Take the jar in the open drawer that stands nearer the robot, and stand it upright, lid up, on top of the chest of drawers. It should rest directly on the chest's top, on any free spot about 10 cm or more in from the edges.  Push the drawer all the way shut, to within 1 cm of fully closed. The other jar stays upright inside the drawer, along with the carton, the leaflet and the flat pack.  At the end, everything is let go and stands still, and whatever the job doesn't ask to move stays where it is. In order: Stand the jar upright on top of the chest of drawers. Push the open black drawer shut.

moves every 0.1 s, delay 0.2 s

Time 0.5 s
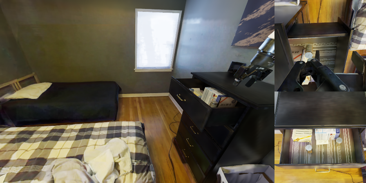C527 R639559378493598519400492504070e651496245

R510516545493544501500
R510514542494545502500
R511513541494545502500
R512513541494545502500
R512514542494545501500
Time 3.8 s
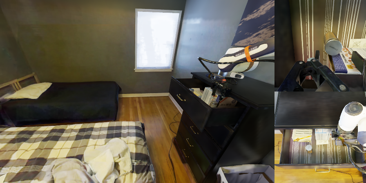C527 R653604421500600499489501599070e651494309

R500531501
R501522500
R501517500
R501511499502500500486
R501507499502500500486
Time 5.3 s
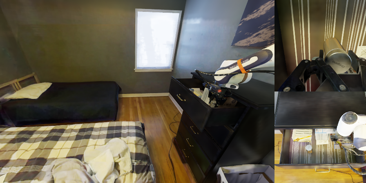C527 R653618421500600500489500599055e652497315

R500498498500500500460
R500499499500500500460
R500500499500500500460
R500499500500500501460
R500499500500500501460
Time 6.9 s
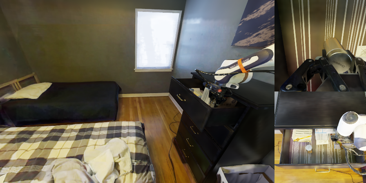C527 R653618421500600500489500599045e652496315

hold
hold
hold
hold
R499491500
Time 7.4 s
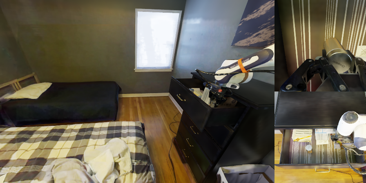C527 R653617421500600500489500599045e652496314

R499482500
R500463500
R500446499
R500427500
R499416501
R499411501
R499410501
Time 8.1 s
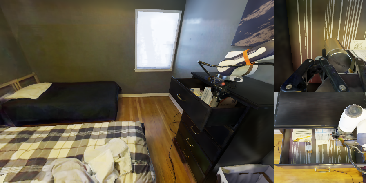C527 R653599421500600501489499599045e650493307

R500414502
R500418504
R511431507
R522443509
R546462513
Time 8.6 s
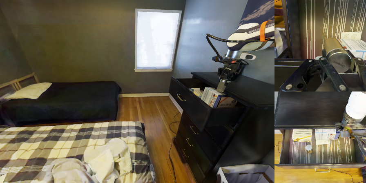C527 R653565419500600502488498599045e649490299

R565477516
R580494519
R586506521
R585515522
R581520523
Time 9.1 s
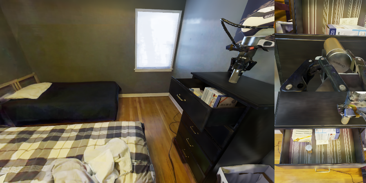C527 R676554421500600502488498599045e652491301

R565525521
R551528520
R531528518
R517527517
R508522515
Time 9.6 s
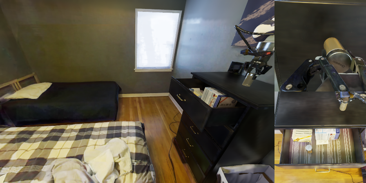C527 R700562423499600500488500599045e659495309

R505518512
R504514510
R503512508
R503510507
R503509506
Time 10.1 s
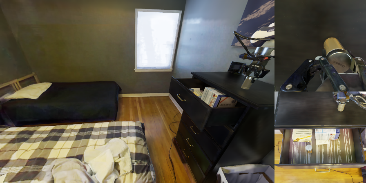C527 R701567425499600500488500599045e660496312

R503508506
R502507506
R503507506
R503507506
R502506506
R502505504
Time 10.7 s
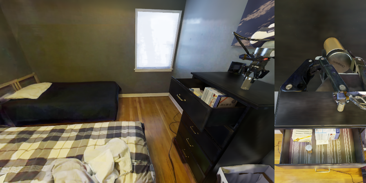C527 R702568426499600500488500599045e660496312

R501503503
R501502502
R501502502
R501502501499500499527
R501502501499500499527
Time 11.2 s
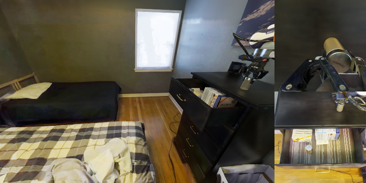C527 R702569426499600501488499599045e660497313

R501502501499500499527
R501501501499501499521
R502498501500501499511
R502495500
R502495500
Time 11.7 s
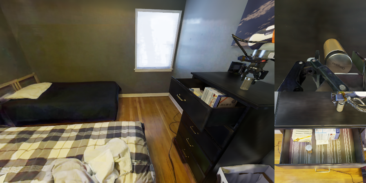C527 R702571427499600500488500599071e661497314

R501496499
R500498498
R499499498
R499500498
R499500498
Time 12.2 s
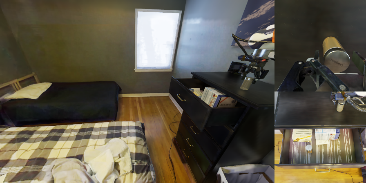C527 R702570427500600500489500599072e661497314

R499500498
R499500498
R499500498
R499500498
R499500498
R499500498
R499500498
R499500498
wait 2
R500489499
R500478499
R498460499
R497447501
R482450500
R467460499
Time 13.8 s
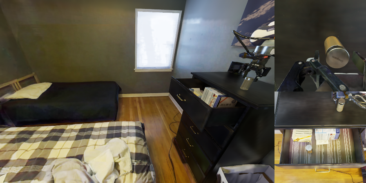C527 R701561426500600499489501599072e659496313

R444482495500500497500
R428499492500500495500
R418514488501499491460
R415523484502499489460
R416527482503499486460
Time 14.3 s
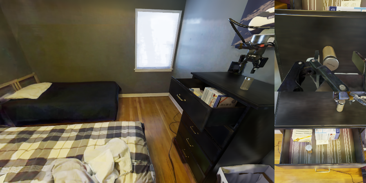C527 R681552424504600499489502599069e654494308

R418528480504500484460
R420528480505500483460
R421527482505500482462
R421527484505499482472
R421527486505499483482
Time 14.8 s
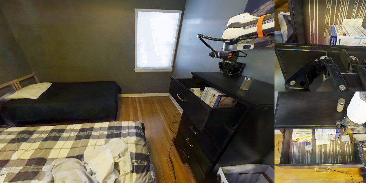C527 R647561418525597500489503599017e645491299

R421527488504499484493
R421528489503500485500
R423536492502500487500
R424543494501501489500
R438555499500501493500
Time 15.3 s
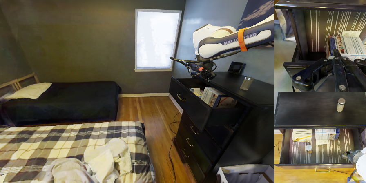C527 R616570410547588506488499599000e638492301

R450564503499501496500
R476569508
R494570512
R503558513
R507547510
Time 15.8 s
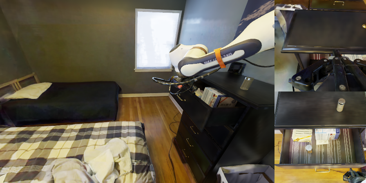C527 R600588407554584506488500599000e633496311

R504528507
R501515505500499503500
R498507504501499503500
R497505504501499503500
R497505504
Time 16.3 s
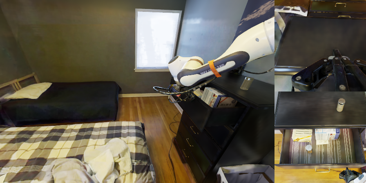C527 R602601409555584505489501599000e632499317

R498505503
R499504502
R500503501
hold
hold
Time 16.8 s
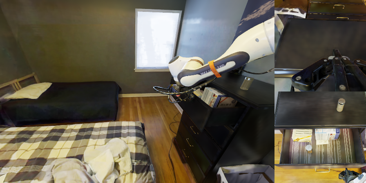C527 R602602410553585506489500599000e632499317

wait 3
R507500500
R514500501
R527499503
R537499504
R548498505
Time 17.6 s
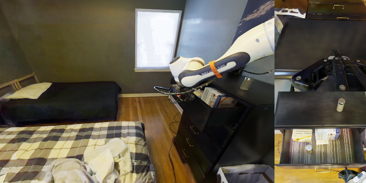C527 R604603410553585506489499599000e633499316

R561497505
R571497506
R576497506
R576497506
R575497506
